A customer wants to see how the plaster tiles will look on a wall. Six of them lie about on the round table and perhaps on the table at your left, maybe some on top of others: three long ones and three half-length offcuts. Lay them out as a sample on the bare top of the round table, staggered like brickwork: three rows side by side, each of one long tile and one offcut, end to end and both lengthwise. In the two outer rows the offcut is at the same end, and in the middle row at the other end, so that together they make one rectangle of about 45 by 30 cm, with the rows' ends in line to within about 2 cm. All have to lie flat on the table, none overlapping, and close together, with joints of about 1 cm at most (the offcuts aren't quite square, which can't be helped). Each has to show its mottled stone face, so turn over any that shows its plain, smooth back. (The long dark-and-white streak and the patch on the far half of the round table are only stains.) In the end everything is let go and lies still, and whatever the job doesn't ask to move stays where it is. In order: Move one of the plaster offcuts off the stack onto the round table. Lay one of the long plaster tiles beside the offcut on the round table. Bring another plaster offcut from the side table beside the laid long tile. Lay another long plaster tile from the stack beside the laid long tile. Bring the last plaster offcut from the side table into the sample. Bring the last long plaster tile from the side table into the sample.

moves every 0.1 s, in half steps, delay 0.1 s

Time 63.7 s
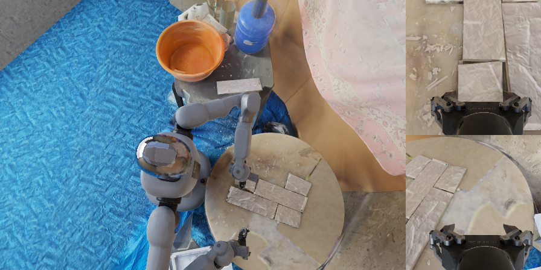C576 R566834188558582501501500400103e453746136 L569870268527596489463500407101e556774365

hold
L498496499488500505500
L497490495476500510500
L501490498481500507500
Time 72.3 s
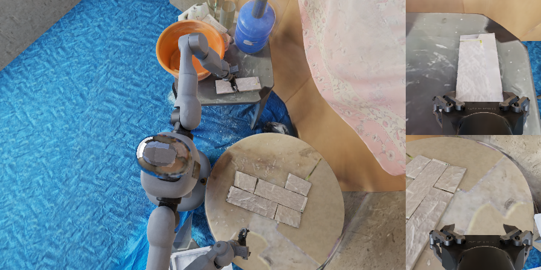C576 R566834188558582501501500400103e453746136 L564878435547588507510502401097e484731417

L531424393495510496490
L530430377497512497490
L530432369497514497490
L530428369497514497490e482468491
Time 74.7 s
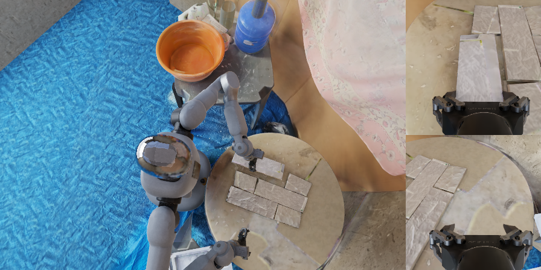C576 R566834188558582501501500400103e453746136 L588858291545587482464500407097e530782394

L509538490e514502487
L505524489e515494490
L510504495
L509496496
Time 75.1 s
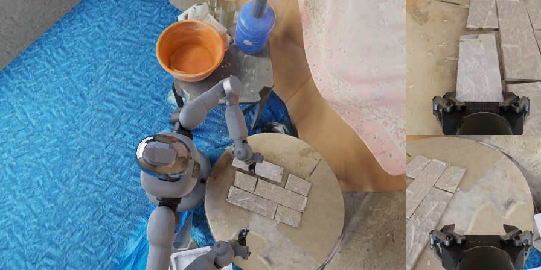C576 R566834188558582501501500400103e453746136 L588866288545588483464500407097e533784390

L507492496
L507490496
L507490496
L506492495
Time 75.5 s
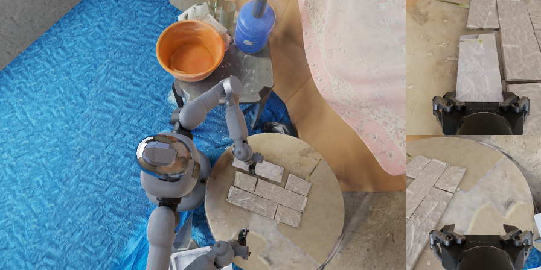C576 R566834188558582501501500400103e453746136 L589866288545587483464500407097e533784390

L503494497
L502496499
hold
hold
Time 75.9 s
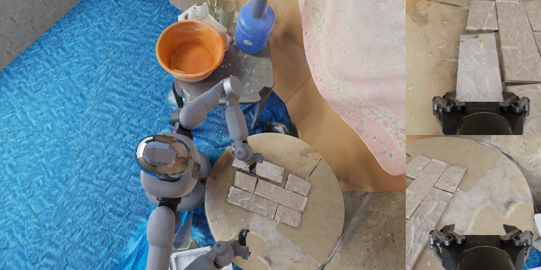C576 R566834188558582501501500400103e453746136 L589865288546587482464500407097e533784390

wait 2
L505502497
L510506495500502500490
L510506495
L509508498
L508508494502502501490e517488492
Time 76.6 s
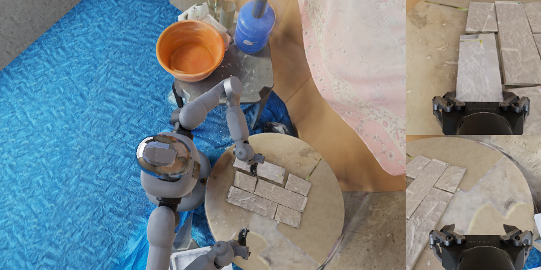C576 R566834188558582501501500400103e453746136 L591866287546587482463500407097e534784389

L507508496e518484495
L507510498
L504516499
L503518497
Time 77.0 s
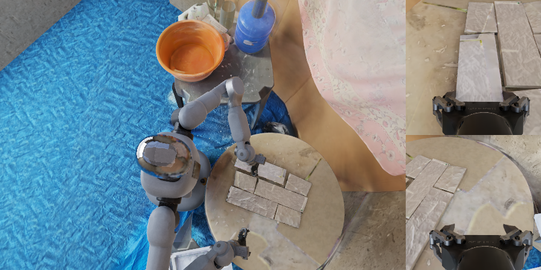C576 R566834188558582501501500400103e453746136 L593867286546587482463500407097e536783388

L502518499
L499516502e509490498
L504510501e511488497
L511506499
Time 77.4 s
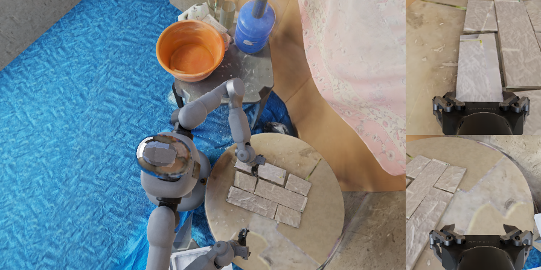C576 R566834188558582501501500400103e453746136 L594869285546587482462500407097e537783387

L507506498
L505506497
L507506496
L509506498
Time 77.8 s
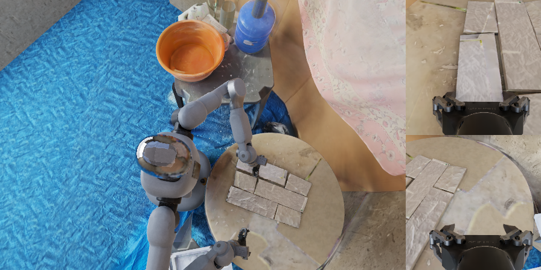C576 R566834188558582501501500400103e453746136 L596869285546587482463500407097e538782386

L502504499500502500514e509488498
L499504502500502500506e508488500
L499504504500500500505
L493510504
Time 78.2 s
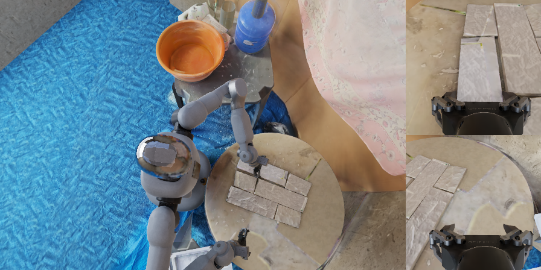C576 R566834188558582501501500400103e453746136 L597868284547586481462500408100e539781386

L491510504
L495506503
L497504503
L502500499492500506500
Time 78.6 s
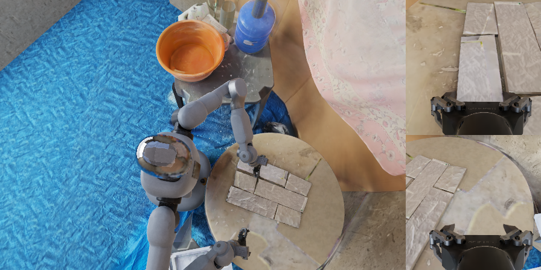C576 R566834188558582501501500400103e453746136 L597869284546587481462500408101e539780386

L507494496483500510500
L515490500481498507500
L512492495489498503500
L507496490493498502500
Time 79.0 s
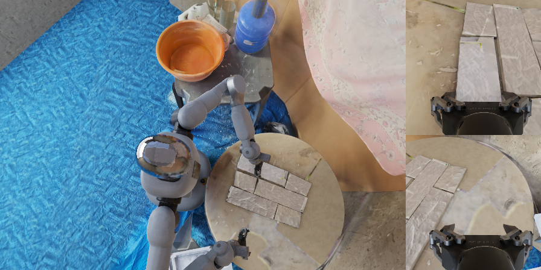C576 R566834188558582501501500400103e453746136 L597868283542587473462489408101e537779389

L507496483493500502500
L507498490
L501498488e510492493
L496498484e513492491
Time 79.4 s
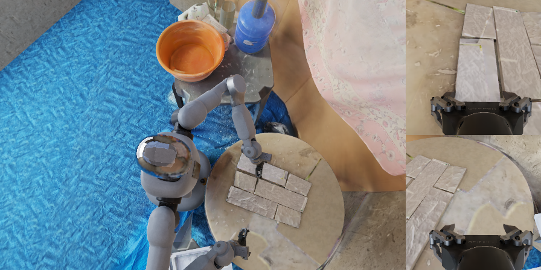C576 R566834188558582501501500400103e453746136 L598868282541586470463486408102e537779389

L494498479
L492498477
L492498479
L495496490
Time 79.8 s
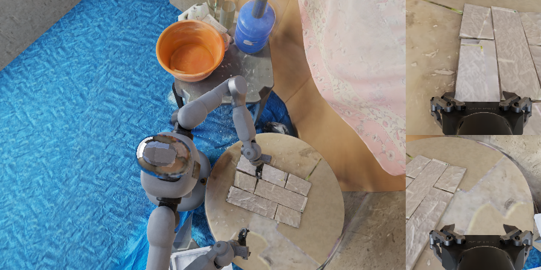C576 R566834188558582501501500400103e453746136 L598868280542586471463487408102e539778388

L498494499
L498494499
L499496498
L501496498
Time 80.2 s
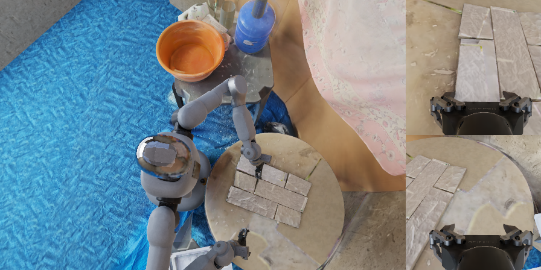C576 R566834188558582501501500400103e453746136 L598868280541586470463486408102e539778388

L501496498
L501496498
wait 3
L501478498
L501456498
L498426506499508498500
L493410517499514496500
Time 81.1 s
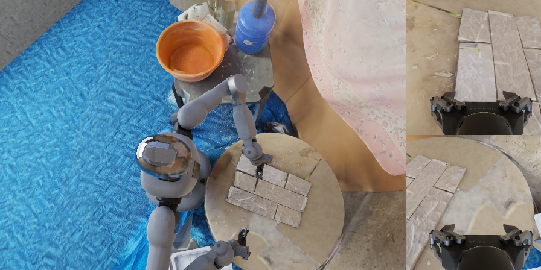C576 R566834188558582501501500400103e453746136 L597862280540586469461485409102e538775390

L482404539499530489500
L469408549498548485500
L466414567501552484500
L465410563500552485500
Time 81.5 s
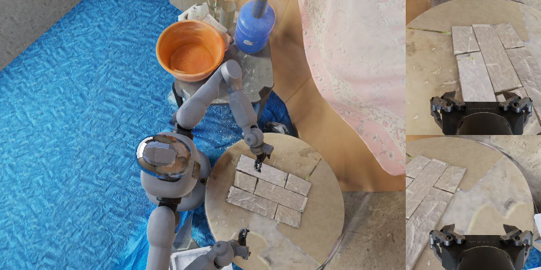C576 R566834188558582501501500400103e453746136 L593843288538583458438489422102e528763402

L467410563498552485500
L468414568498552485500
L472434561501542488500
L481444551501532490500
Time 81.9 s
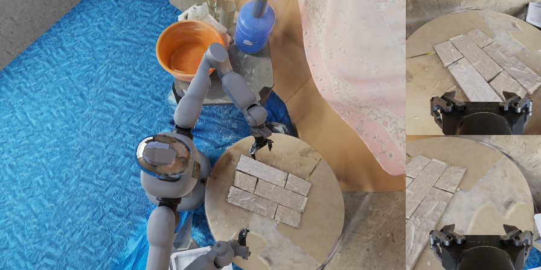C576 R566834188558582501501500400103e453746136 L585826298528578445414495449102e511748413

L489462532500522494500
L499472525500514494500
L501488511499506496500
L507496506
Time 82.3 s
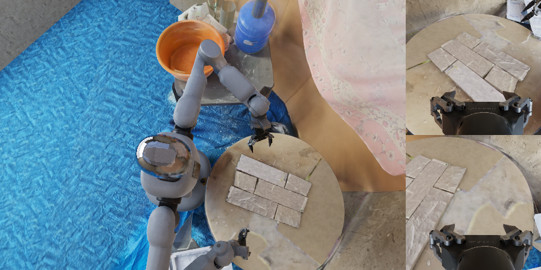C576 R566834188558582501501500400103e453746136 L581817305522577440406500466102e503747416

L503500503
hold
hold
hold
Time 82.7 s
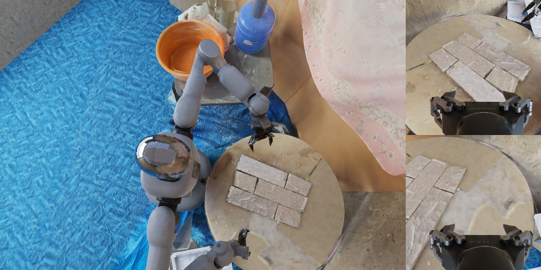C576 R566834188558582501501500400103e453746136 L582817306522577440406501466102e502747416

hold
hold
hold
hold
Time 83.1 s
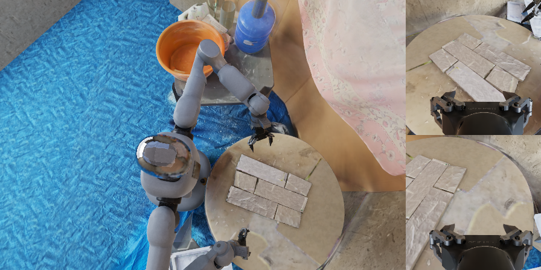C576 R566834188558582501501500400103e453746136 L582817306522577440406501466102e502747416

hold
hold
hold
hold
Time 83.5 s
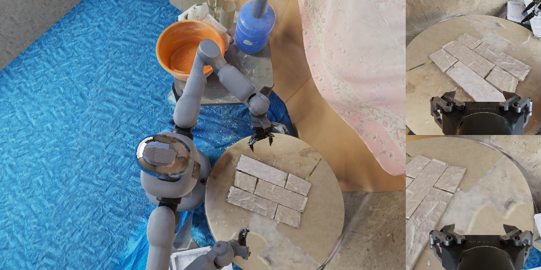C576 R566834188558582501501500400103e453746136 L582817306522577440406501466102e502747416

hold
hold
hold
hold
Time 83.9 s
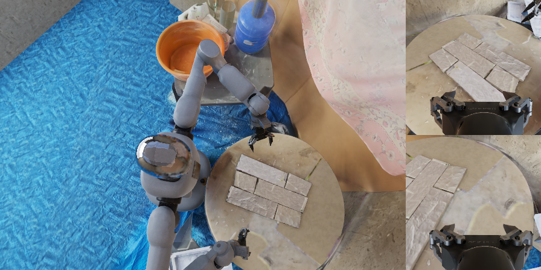C576 R566834188558582501501500400103e453746136 L582817306522577440406501466102e502747416

done
